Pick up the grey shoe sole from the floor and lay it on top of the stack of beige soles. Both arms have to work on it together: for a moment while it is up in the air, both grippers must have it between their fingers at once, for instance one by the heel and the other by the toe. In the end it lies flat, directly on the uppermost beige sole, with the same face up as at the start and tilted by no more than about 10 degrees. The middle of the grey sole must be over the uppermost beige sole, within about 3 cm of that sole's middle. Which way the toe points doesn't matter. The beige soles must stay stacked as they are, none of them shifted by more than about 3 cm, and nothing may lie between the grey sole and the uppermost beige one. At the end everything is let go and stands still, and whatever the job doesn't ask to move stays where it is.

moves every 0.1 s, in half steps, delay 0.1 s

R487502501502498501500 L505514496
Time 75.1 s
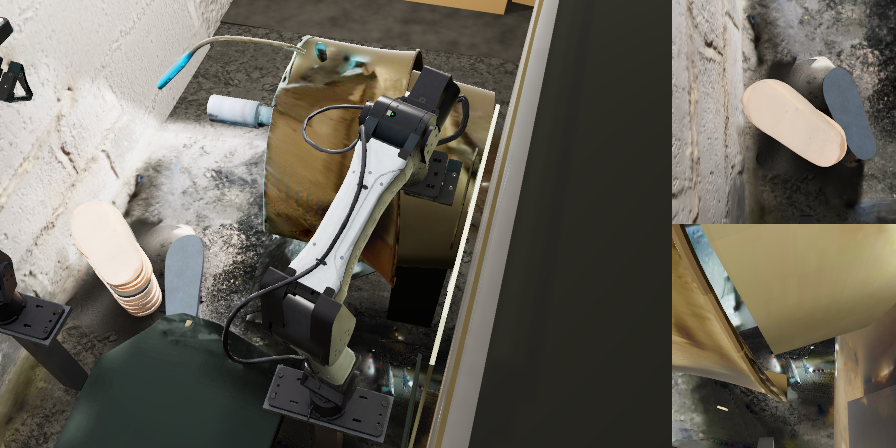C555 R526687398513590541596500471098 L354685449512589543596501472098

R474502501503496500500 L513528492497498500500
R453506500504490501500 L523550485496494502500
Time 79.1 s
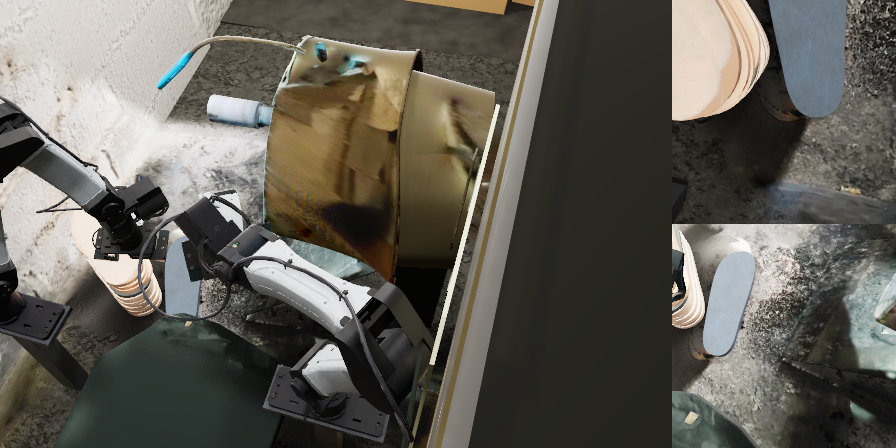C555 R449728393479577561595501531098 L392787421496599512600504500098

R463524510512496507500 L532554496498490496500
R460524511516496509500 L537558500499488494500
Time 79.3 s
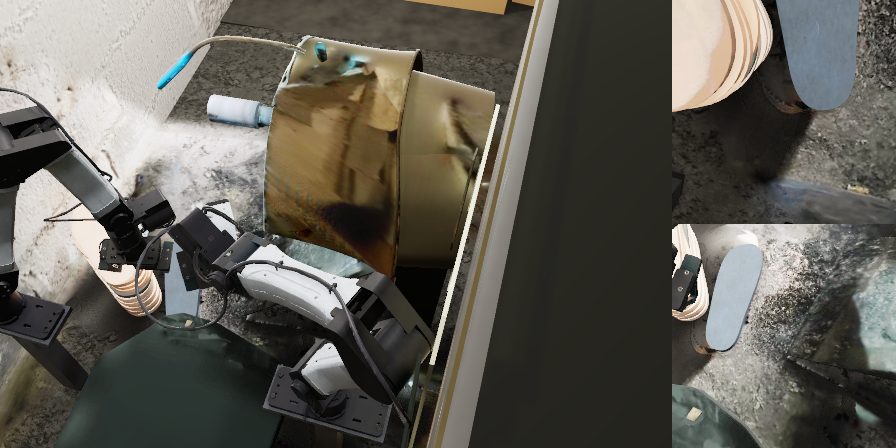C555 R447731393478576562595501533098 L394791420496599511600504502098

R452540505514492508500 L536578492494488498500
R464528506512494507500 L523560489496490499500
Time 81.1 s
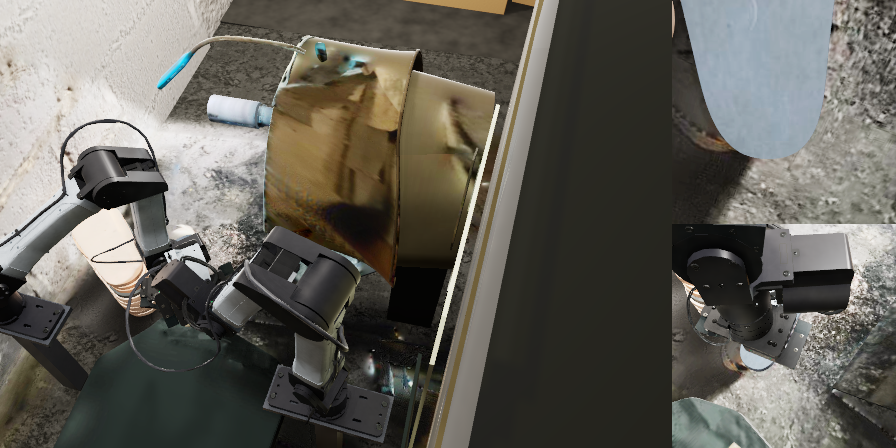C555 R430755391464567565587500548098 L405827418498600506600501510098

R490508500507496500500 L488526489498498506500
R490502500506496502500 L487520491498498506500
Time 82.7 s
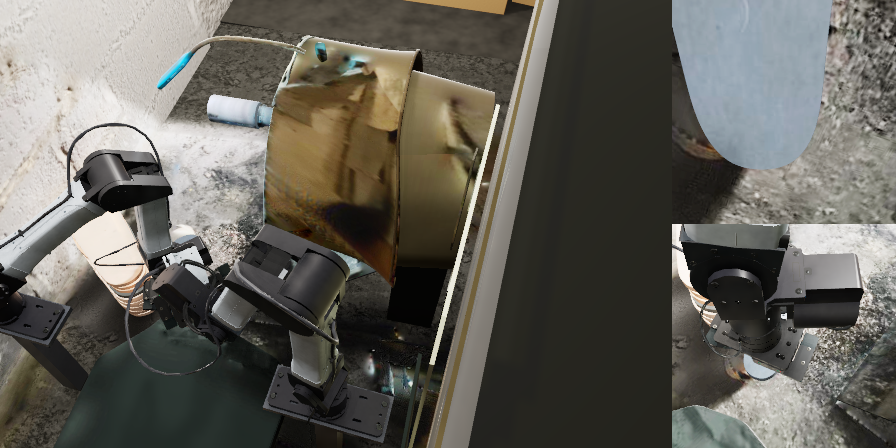C555 R429756391462565566586500550098 L406829418499600506599501511098

L483506490497500508500
L483506490498500506500
L484506491498500506500
L484506491498500506500
L484506491498500506500
L484506491498500506500
L484506491498500506500
L485506489498500506500
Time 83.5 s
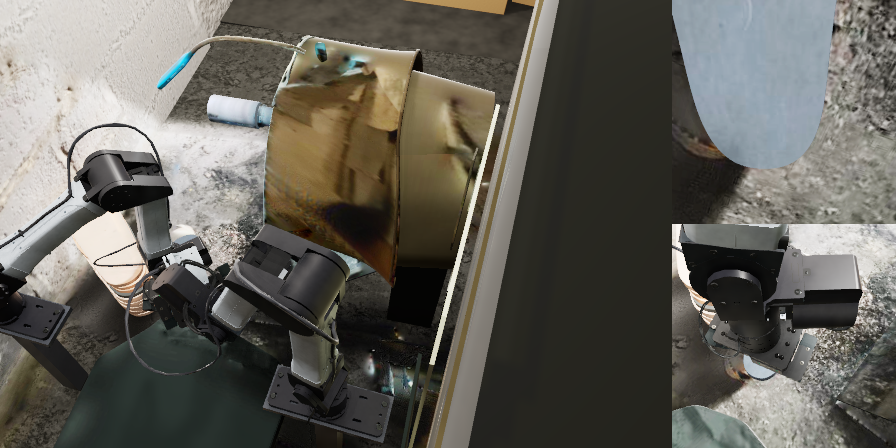C555 R429756391462565566586500550098 L405829417498600505599502511098

L489504492
L491502496
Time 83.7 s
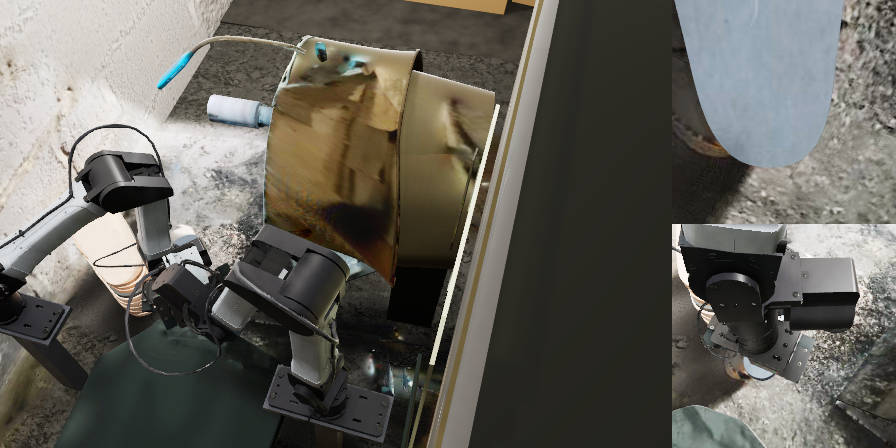C555 R429756391462565566586500550098 L404830417497600505599503510098

L494500498
L493500500
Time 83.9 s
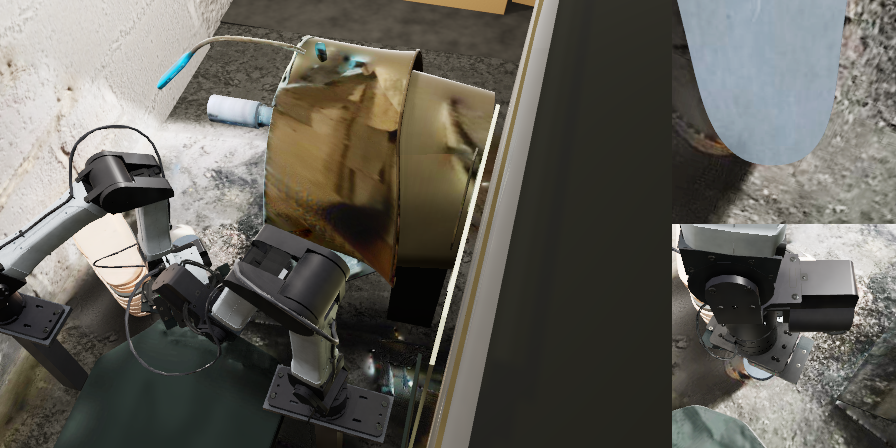C555 R429756391462565566586500550098 L404830416497600505599503510098

L493500500
L489522495496498505500
L484546491494498508500
L484566491492498507500
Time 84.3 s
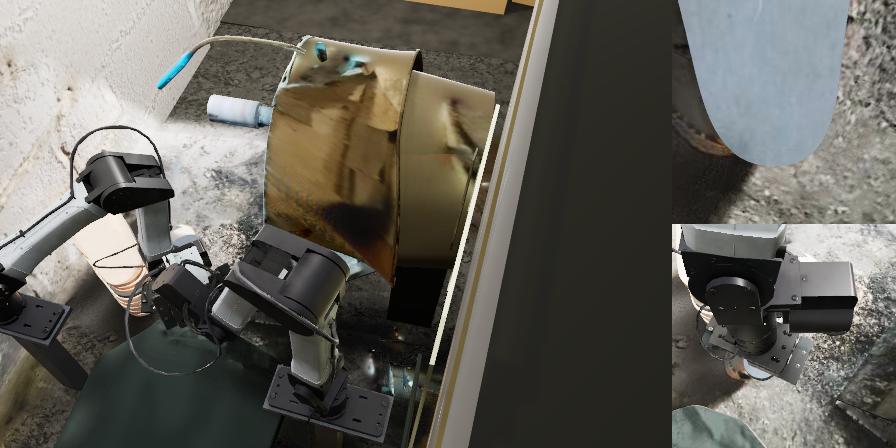C555 R429756391462565566586500550098 L404833416495600504599504510098

L488570493494496505500
L495554496496498502500
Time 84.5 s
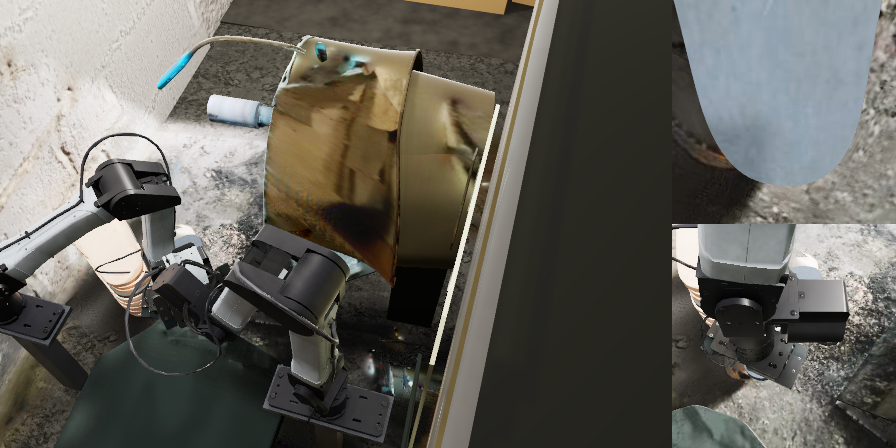C555 R429756391462565566586500550098 L401839415493600502599507510098

L504540501
L508528503
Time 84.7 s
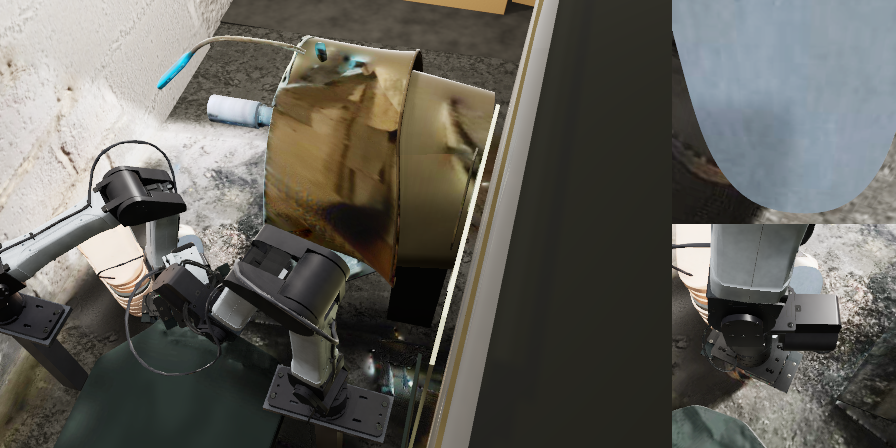C555 R429756391462565566586500550098 L401843414491600501599509510098

L508524506
L511520505
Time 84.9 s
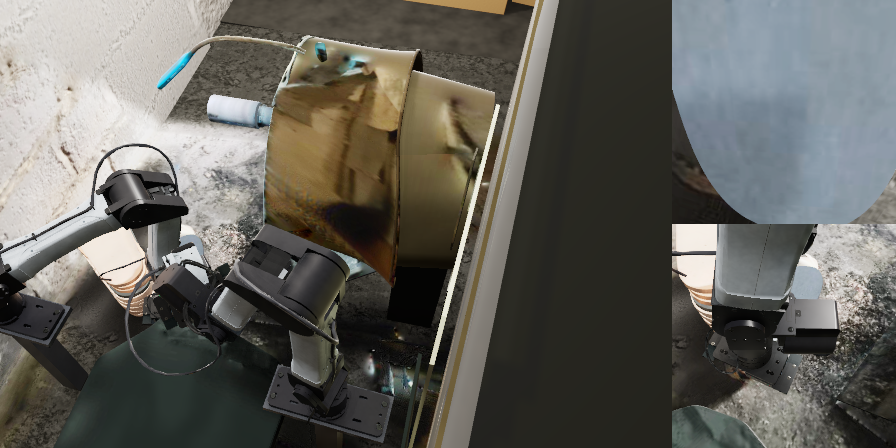C555 R429756391462565566586500550098 L401845414492600501599508510098

L512518507
L522512514
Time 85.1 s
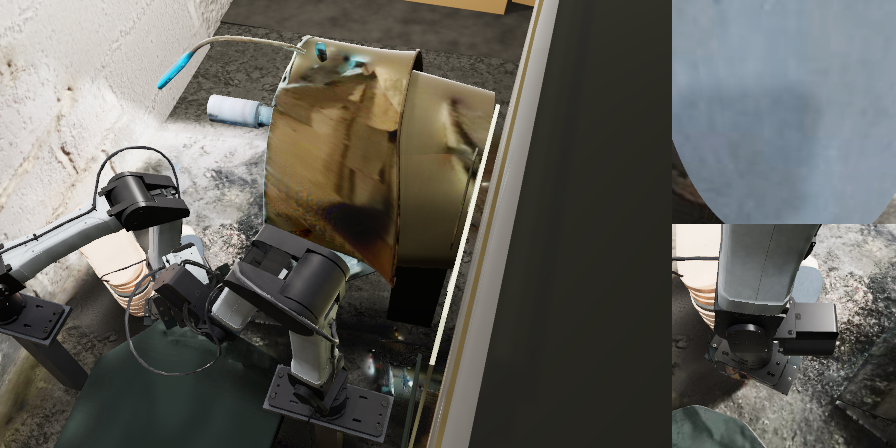C555 R429756391462565566586500550098 L402847415492600501599508510098

L527508517501498496500
L535504516503488492500
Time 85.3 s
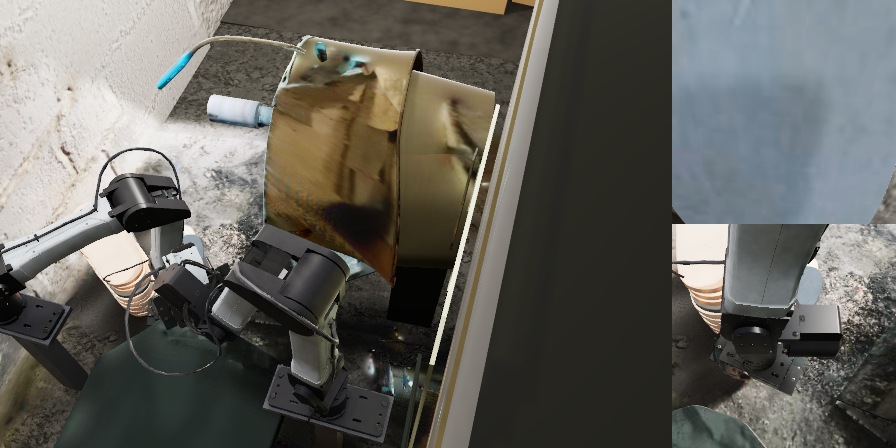C555 R429756391462565566586500550098 L404848416494600502599506510098

L541502512504478491500
L546502511504472491500
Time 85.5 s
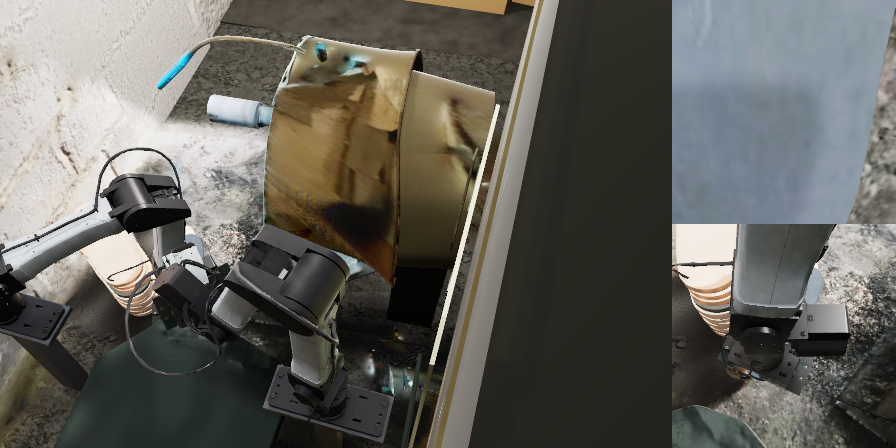C555 R429756391462565566586500550098 L406848417495600503599505514098

L552500513504470491500
L551500515504472491500
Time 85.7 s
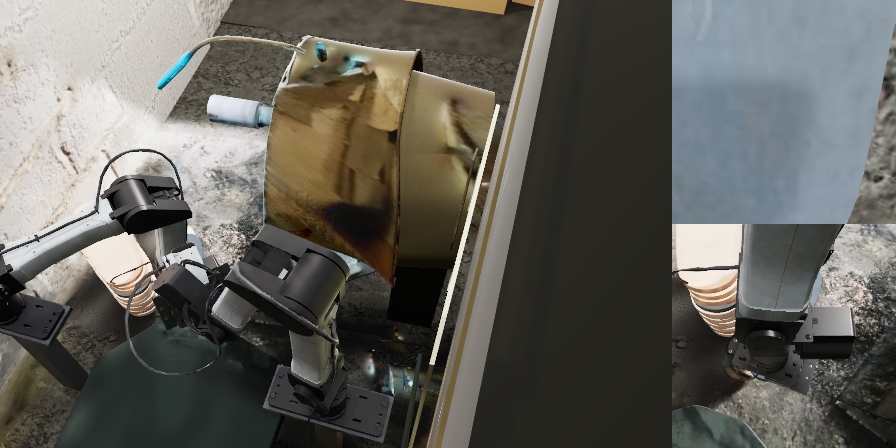C555 R429756391462565566586500550098 L410848418497600504598503520098

L538500513502478494500
L527500510501480496500
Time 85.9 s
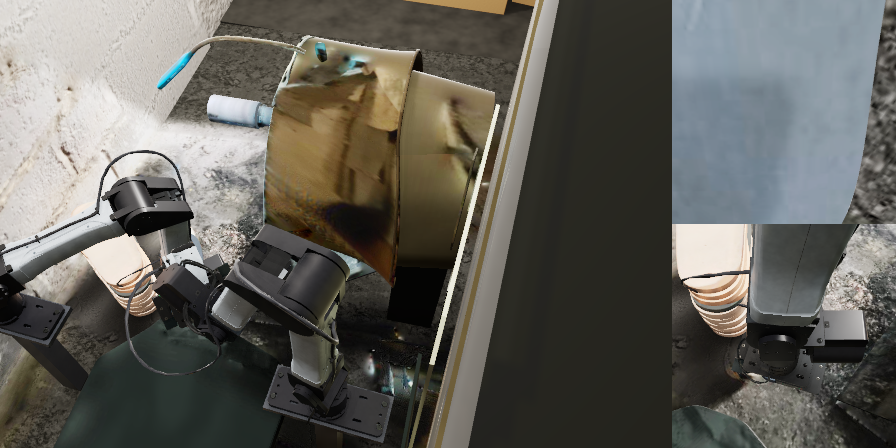C555 R429756391462565566586500550098 L413848419498600505597500526098

L521500508498484499500
L521500508498484499500
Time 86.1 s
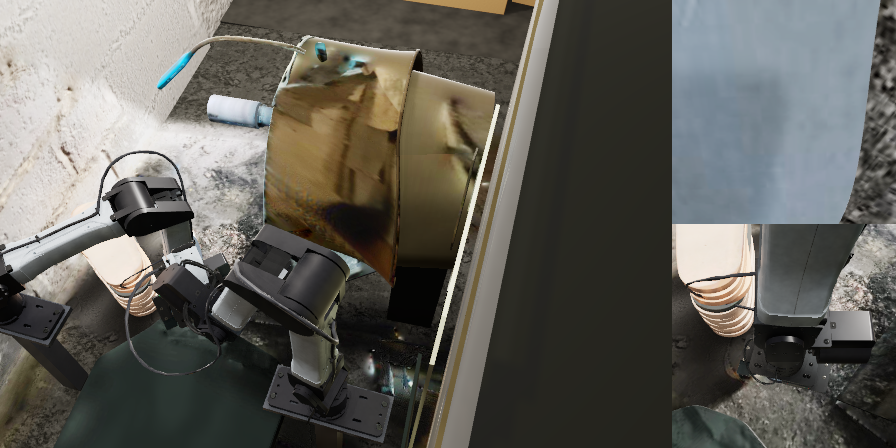C555 R429756391462565566586500550098 L415848420498600505595500530098

L522500507498486499500
L522500507498486499500
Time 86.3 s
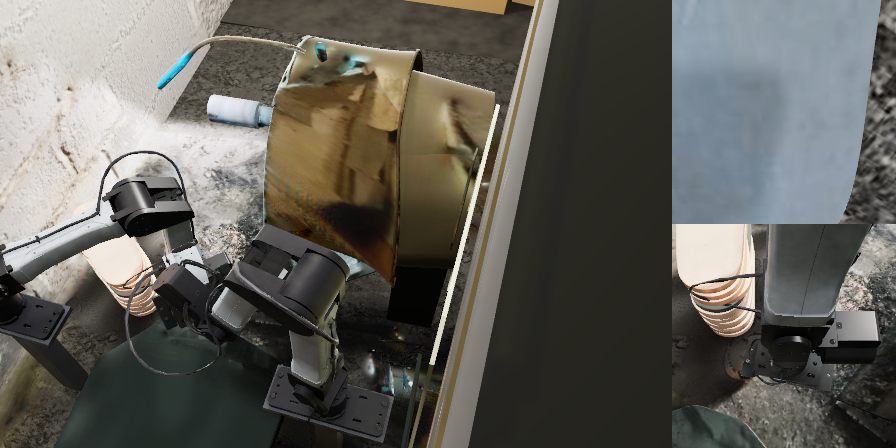C555 R429756391462565566586500550098 L416848421498600505594500533098

L521500505498488499500
L515500503498490499500
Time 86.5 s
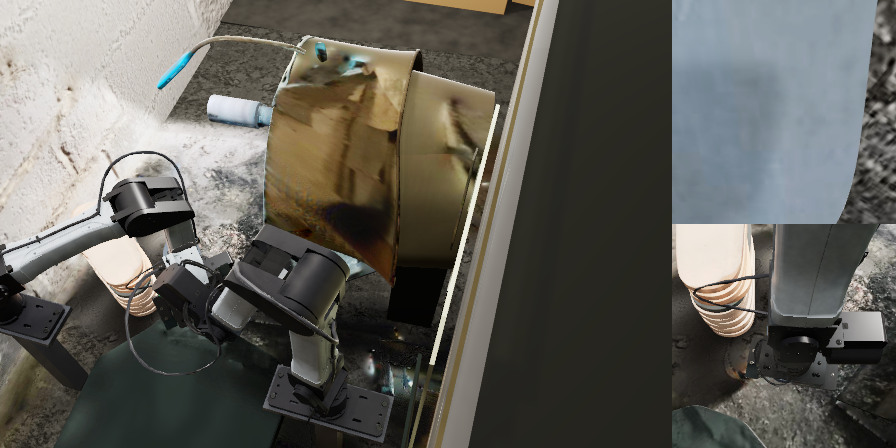C555 R429756391462565566586500550098 L417848421498600505593500536098

L510500500
L506502499
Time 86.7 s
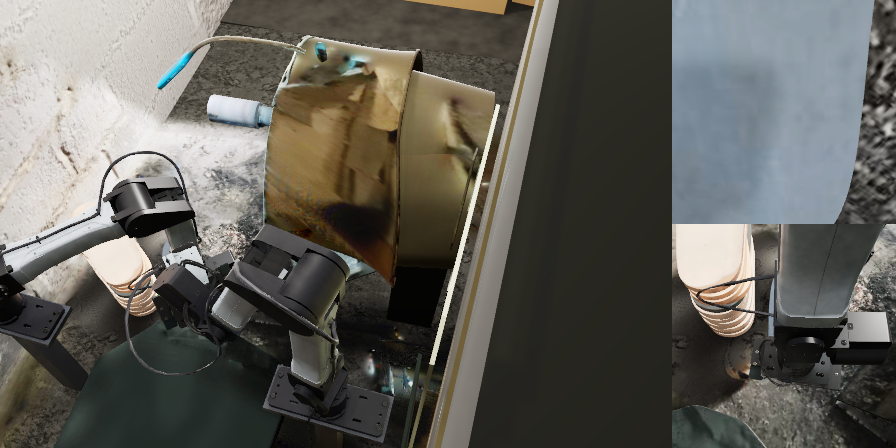C555 R429756391462565566586500550098 L418848422498600505593500538098

L506502499
L506502499
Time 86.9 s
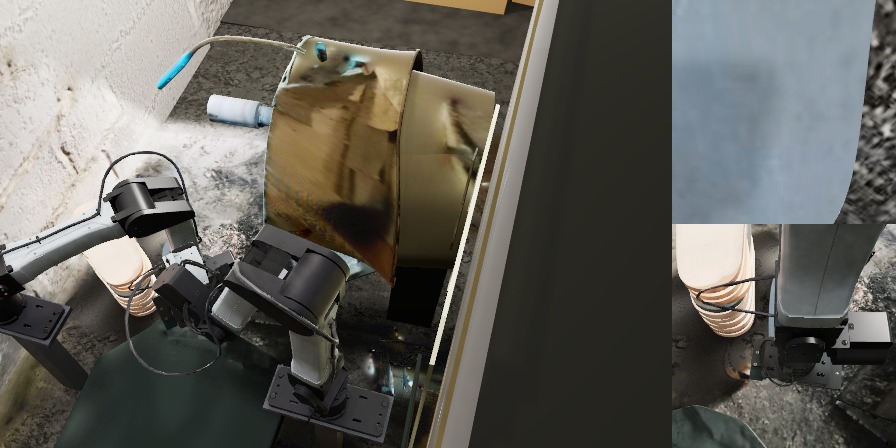C555 R429756391462565566586500550098 L418848422498600505592500538098

L504500498
L506500499
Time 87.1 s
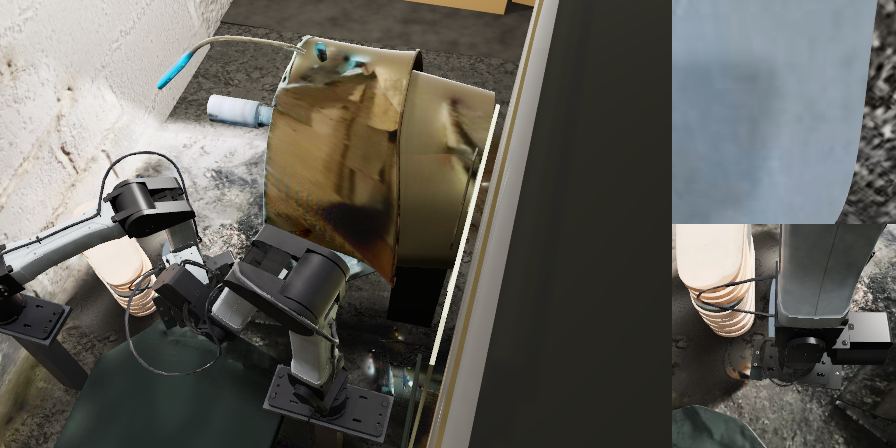C555 R429756391462565566586500550098 L418848421498600505592500539098

L506500499
L504500498
L504500498
L504500498
L504500498
L504500498
L506500499
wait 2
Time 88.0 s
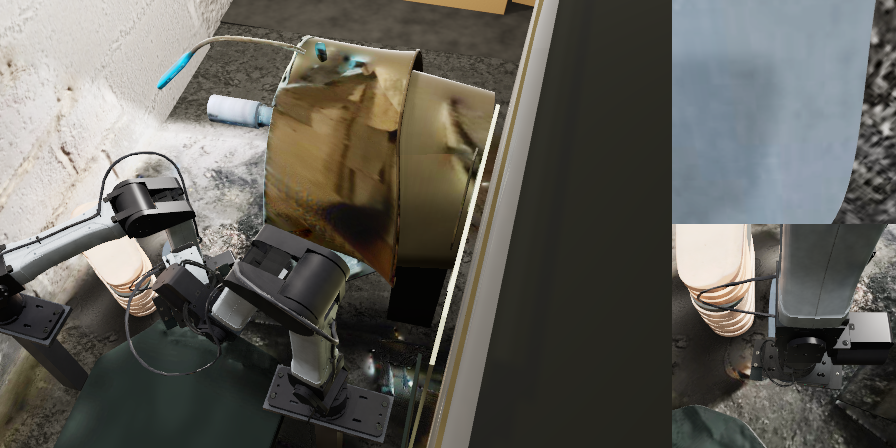C555 R429756391462565566586500550098 L419848421498600504592500539098

hold
hold
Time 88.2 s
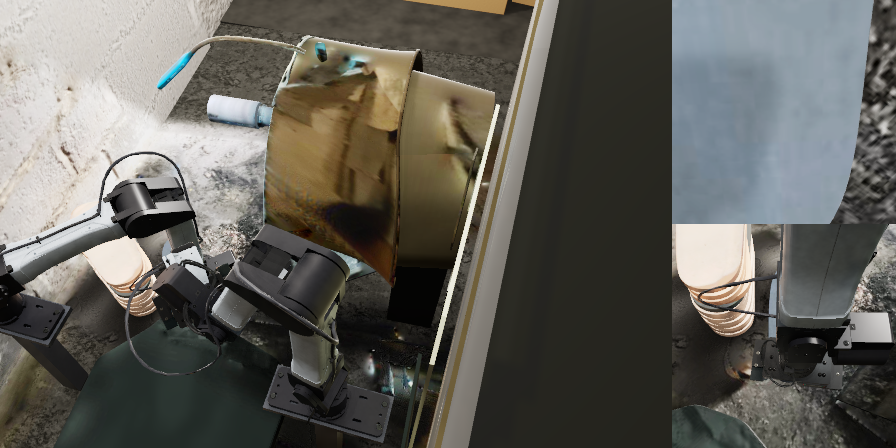C555 R429756391462565566586500550098 L419848421498600504592500539098

L485502517499494502500
L469504532500488503500
L455504554499490504500
L446506574498492506500
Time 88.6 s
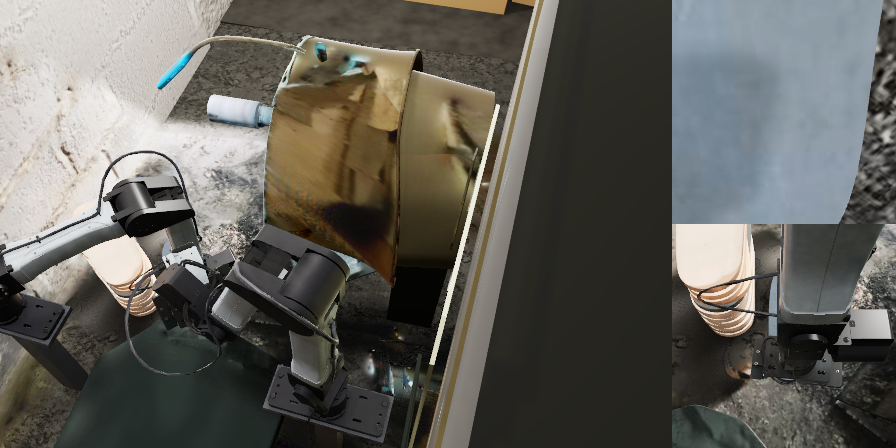C555 R429756391462565566586500550098 L417848424498600504590501543098

L458504558
L469504546499504504500
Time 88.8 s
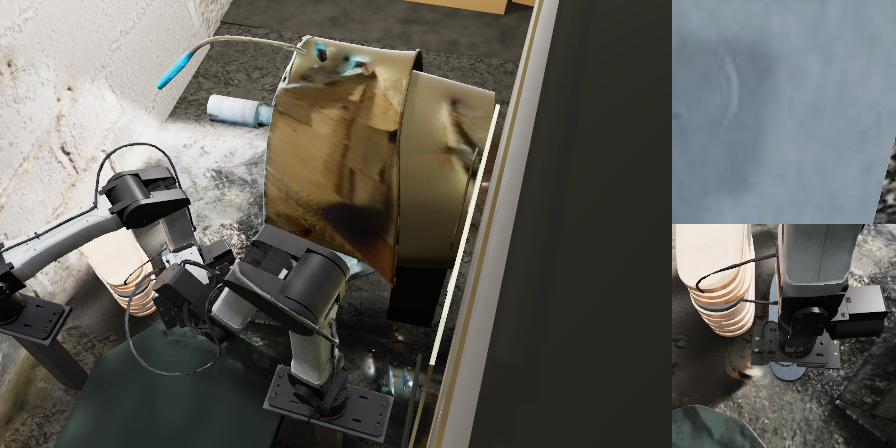C555 R429756391462565566586500550098 L412849431497600503588501547098

L471504536499508504500
L478504523499510504460
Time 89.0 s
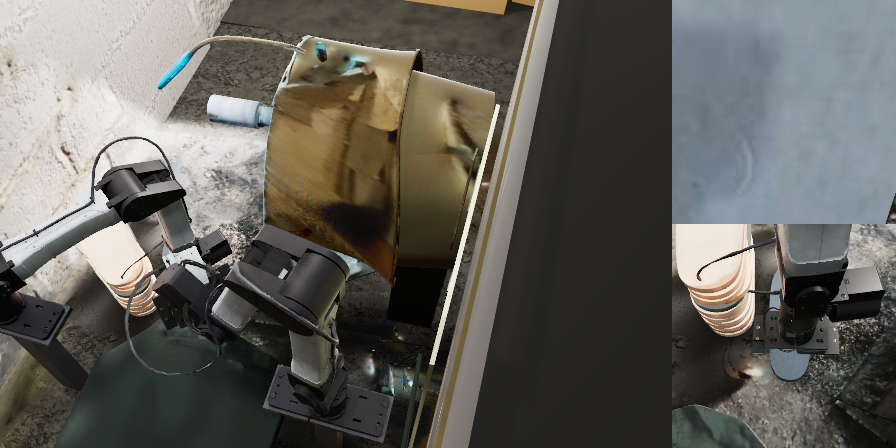C555 R429756391462565566586500550098 L412849433497600503589502546098

L480502517499506504460
L485502511500506503460
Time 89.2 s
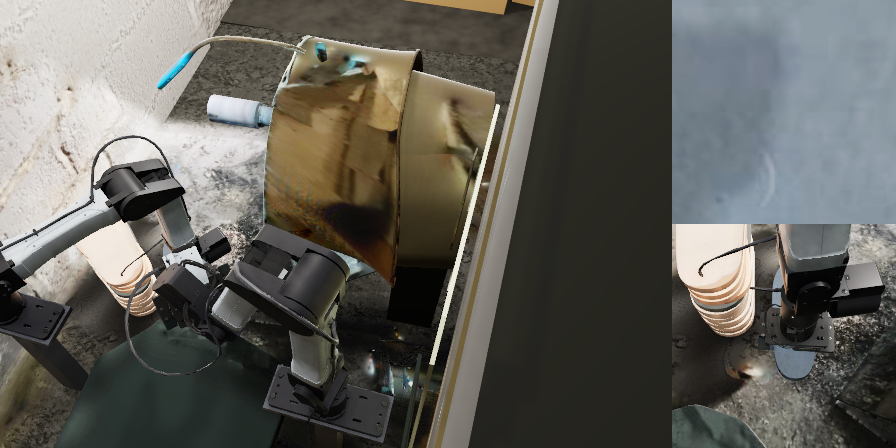C555 R429756391462565566586500550098 L411849435497600502589502545083

L486502505500504503460
L488500506500504503460
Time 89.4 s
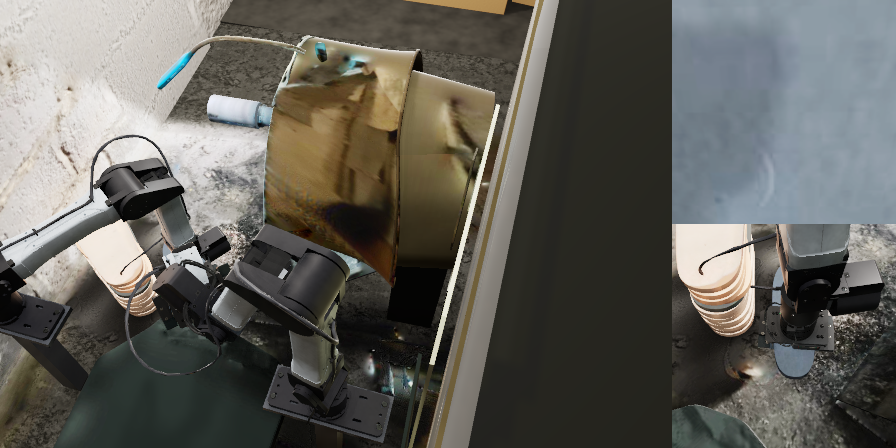C555 R429756391462565566586500550098 L411849435497600502590502545083

R495504504500502500500 L495484511
R489508509503502500500 L501468516
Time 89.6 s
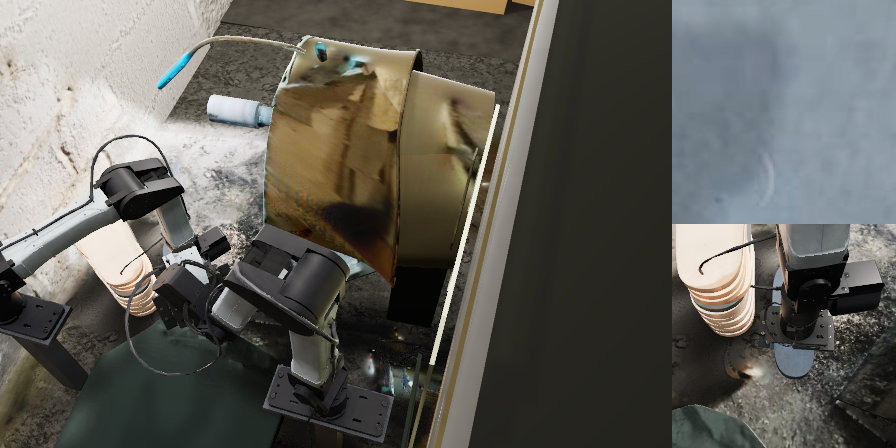C555 R429756391462565566586499550098 L411849435497600502590502544083

R479512515506502502500 L504438518
R467504525510504507500 L509410521
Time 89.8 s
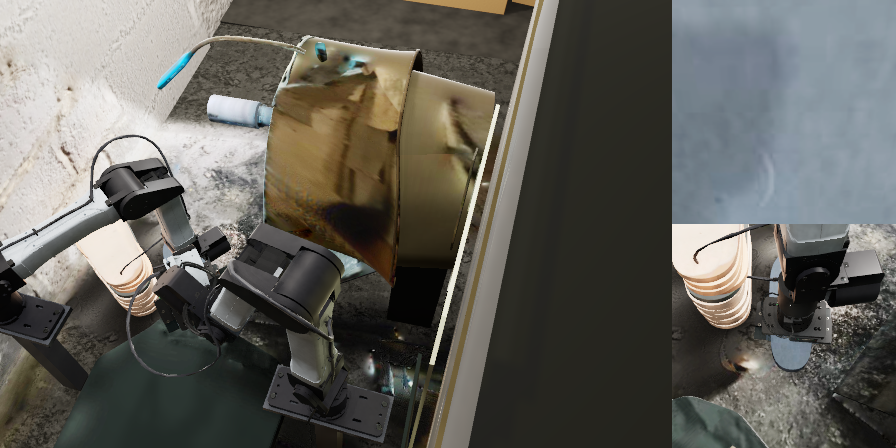C555 R430760391465568564586497551098 L410849434495600501590504544083

R456494533515504513500 L520390530
R446488540517504517500 L529380538507502498490
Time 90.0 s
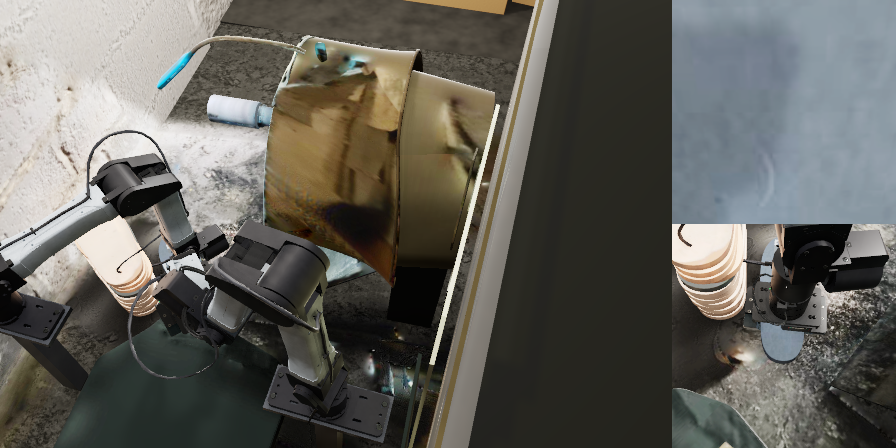C555 R428763392466568565587496550098 L410842434493600500590506544083

R444488543519504519500 L522382534507502498490
R444490543519504519500 L506386522
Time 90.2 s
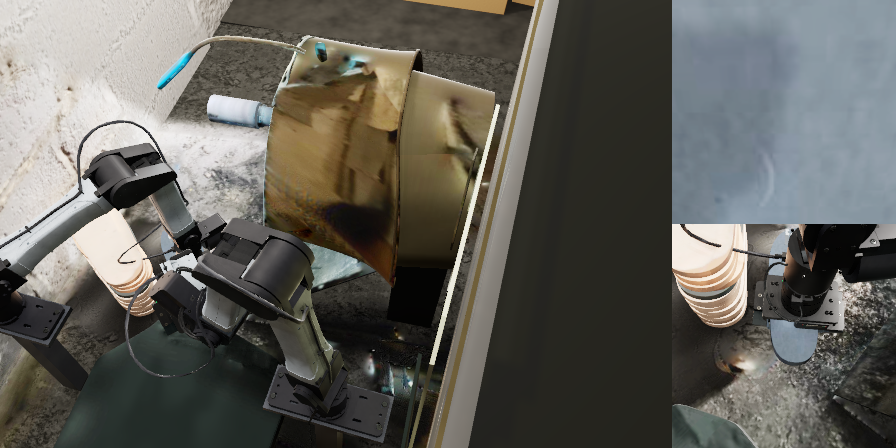C555 R426765393465566566587496549098 L413834436496600502590503544083

R443488545519504519500 L494390515
R445490544520504517500 L488390513
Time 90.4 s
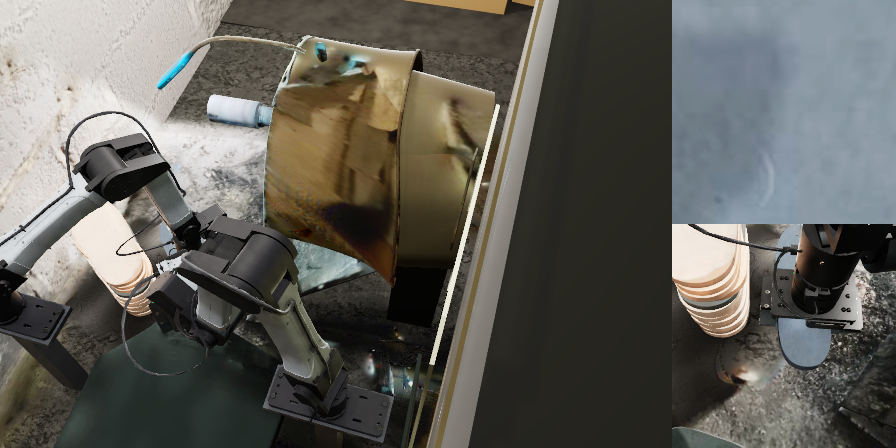C555 R423767395464564568587497549098 L413827436495600501590504544083

R445488544520504517500 L487390515503502500490
R448492544520504517500 L483390517
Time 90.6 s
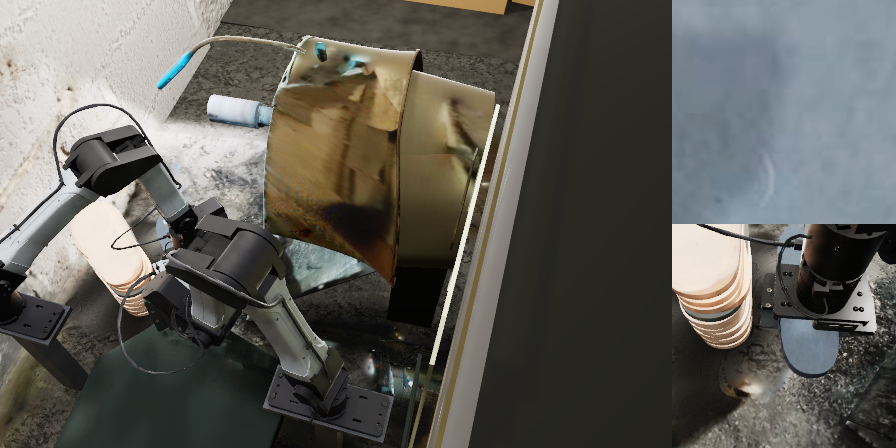C555 R420769398464562570588497548098 L412820436495600501590504544083

R448492544520504517500 L478390516505502496490
R448494544521504515500 L476394512504502498490
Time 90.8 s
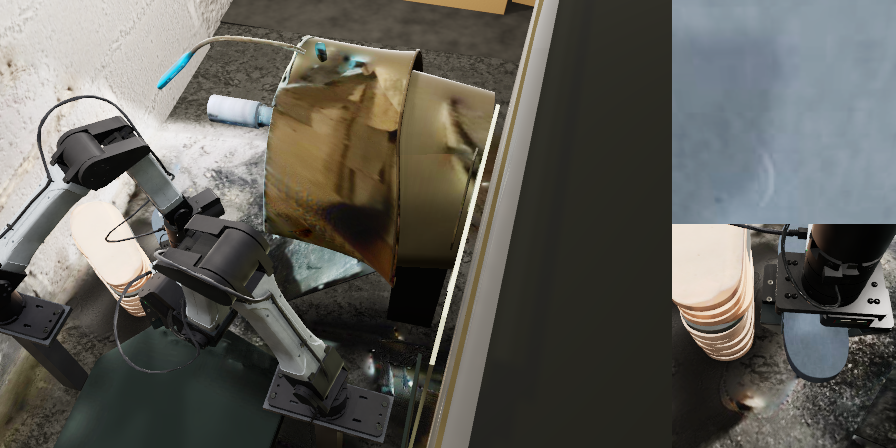C555 R417771400463559572588497548098 L410812436495600501590504544083

R449494542519506514500 L470396510
R451494543519506514500 L466398510504504498490
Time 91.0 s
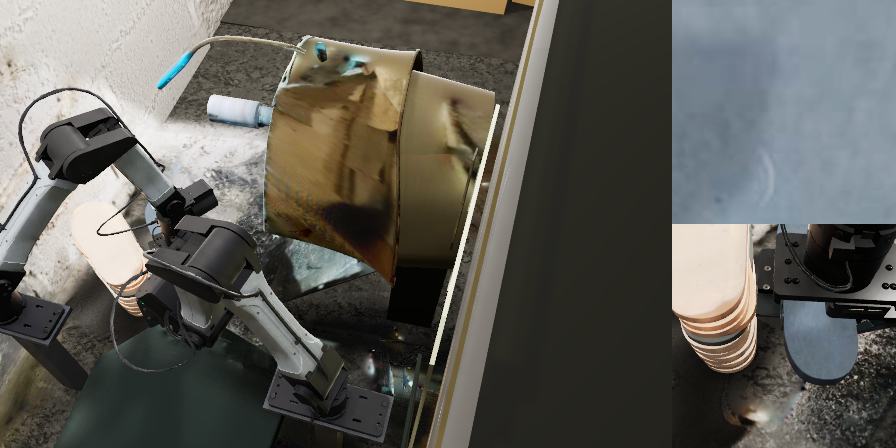C555 R414773402463556574588497547098 L408805437496600502589503545083

R453494540519506514500 L458400507504504498490
R456494537518504513500 L449406505
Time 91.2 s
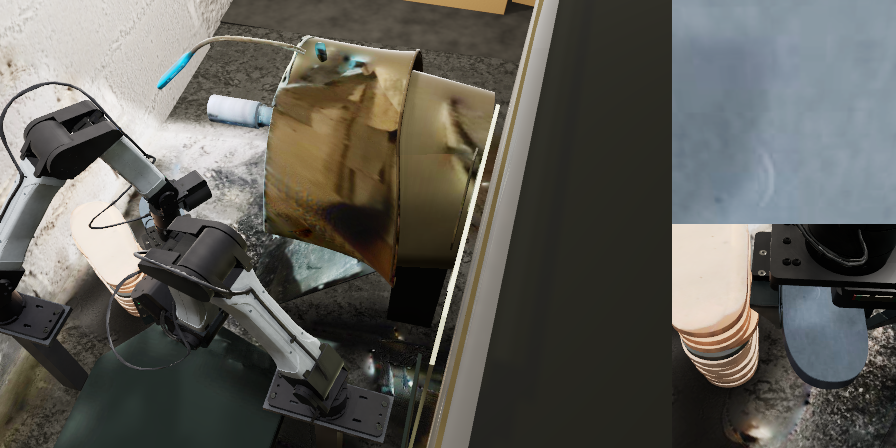C555 R411774405462553576589497546098 L405798436496600502589503545083

R462494532516504512500 L449418505504504498490
R466490530513504512500 L451430506504504498490
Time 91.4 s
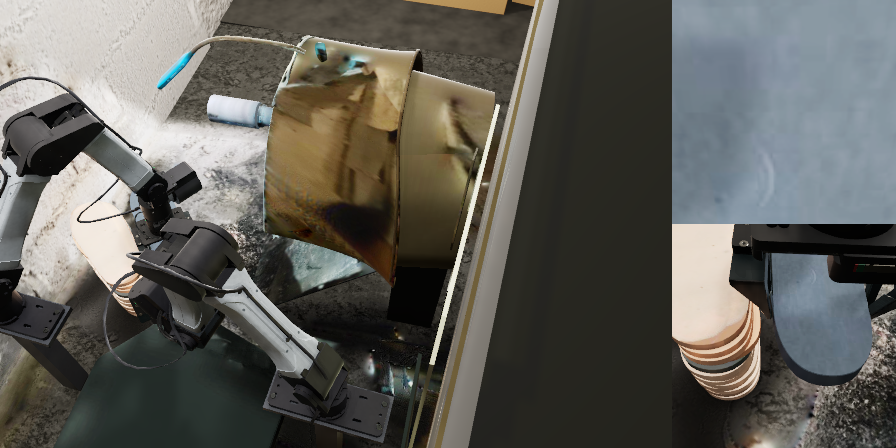C555 R409776406462551577589497545098 L402792436496600502589502545083

R471488526512502511500 L458442507504504498490
R477486521511502508500 L471456506504506498490
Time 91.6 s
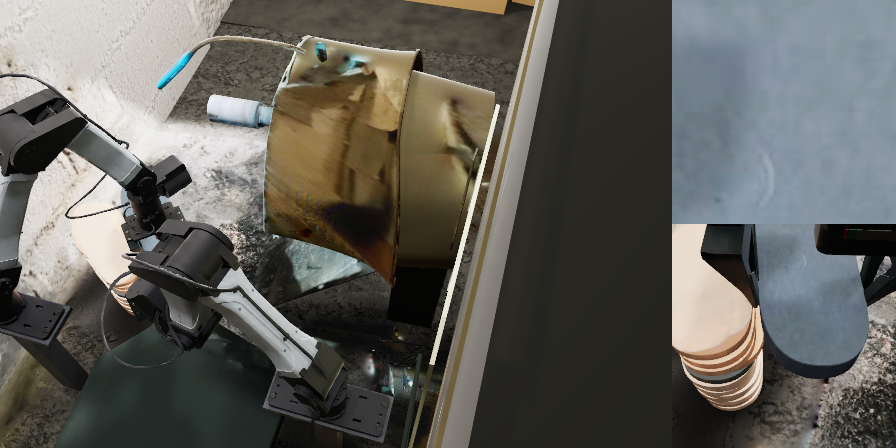C555 R407776408462549578589498545098 L398789436496600502589502545083

R481486519510502507500 L475464507504506498490
R485488517510502507500 L475470507504504498490
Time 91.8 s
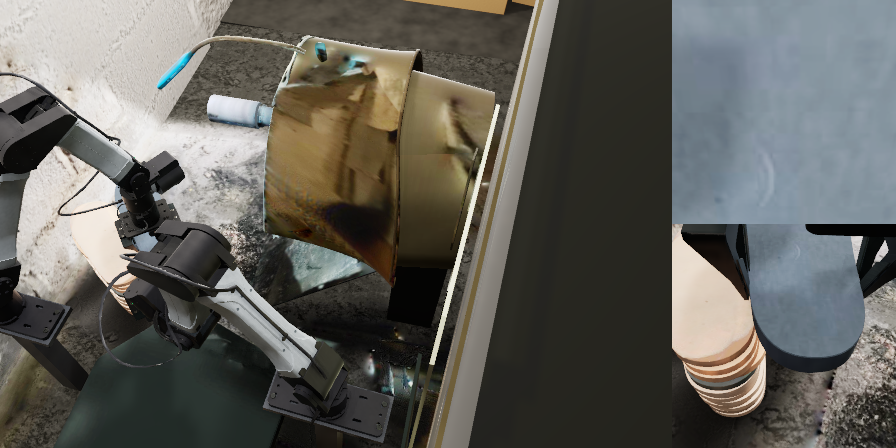C555 R406776408461548579589498545098 L396787436496600502590502544083

R485488517508502506500 L474470508
R487488515508502506500 L476470512505504496490
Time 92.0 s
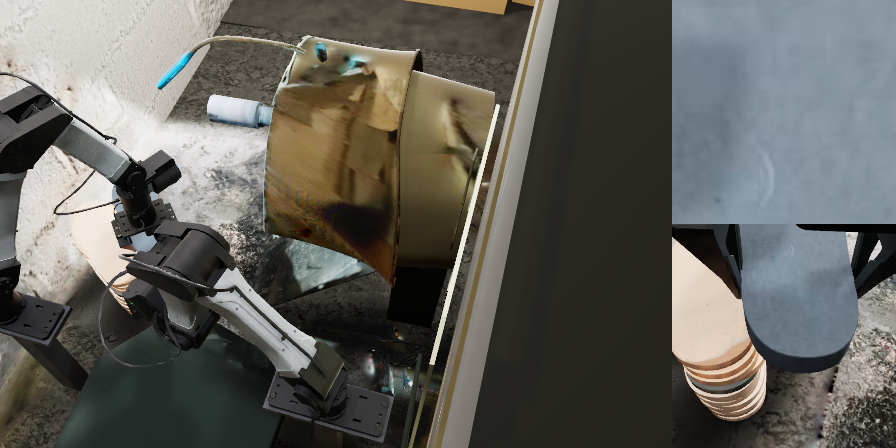C555 R406777408461548579589498545098 L394786436496600501589503545083

R487486515507504508500 L481472513505504496490
R487488515507504508500 L482472511507504498490
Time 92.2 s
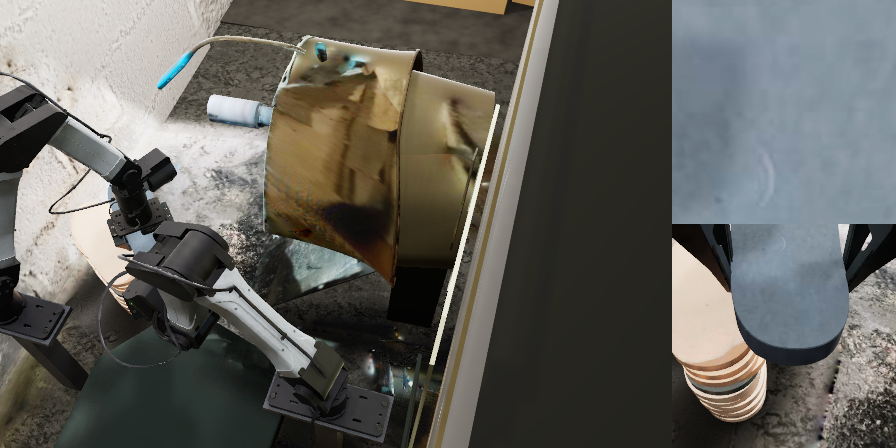C555 R405777409461547579589498545098 L393785436496600501590503544083

R487490515508504506500 L483474510507504498490
R488490513507502508500 L483474510507504498490
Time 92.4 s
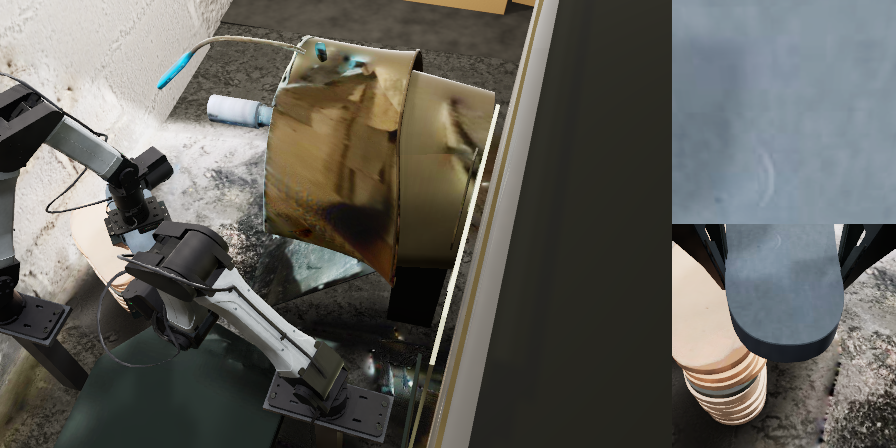C555 R405777409462547579589498545098 L391785436496600501590503544083

R489488512507502508500 L489476512507504498490
R489486512505502506500 L493478512507502498490
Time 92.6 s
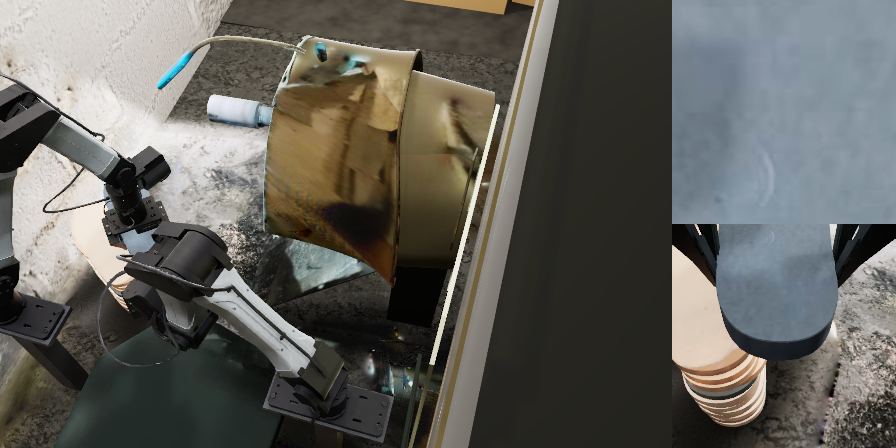C555 R405777409462547580590498544098 L391784436497600501590503544083

R490486510505502506500 L496480512507502498490
R490486510506502505500 L495482511507502498490
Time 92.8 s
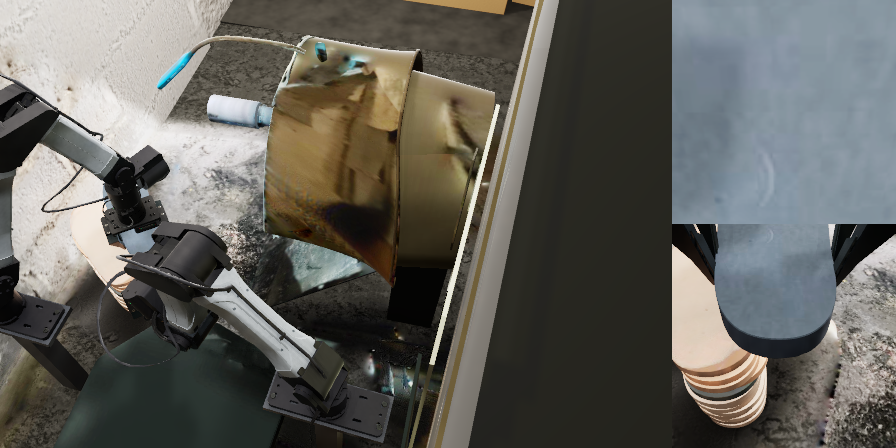C555 R405777410462546580590498544098 L390784436496600501590503544083

R492486511506502505500 L496482512507502498490
R490486510506502505500 L496482512507502498490
R490486510505502506500 L498480513507502498490
R490486510505502506500 L498480513507502498490
R490486510505502506500 L498480513507502498490
R490488510505502506500 L498480513507502498490
R490488510505502506500 L498480513507502498490
R491488509505500504500 L496484512507502498490
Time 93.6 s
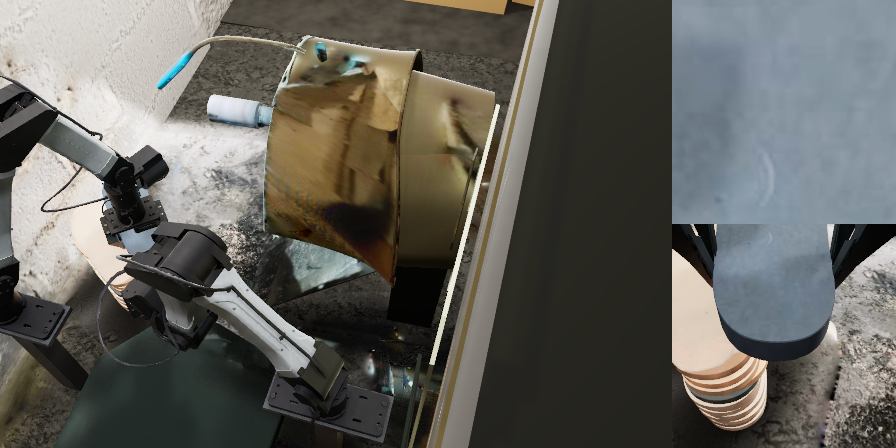C555 R404777410461546580590498544098 L390783436497600502590501544083

R495490506 L495490506
R495490506 L496498502
